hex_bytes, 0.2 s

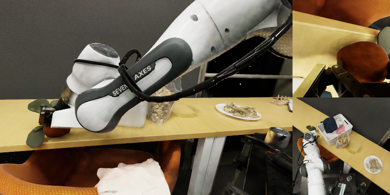R -294 270 441, -57 78 25, -72 -34 -60, 63. Camera 292, 2 31 95, 100 -6 0

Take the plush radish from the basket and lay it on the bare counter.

80880C7FE7FA808800000
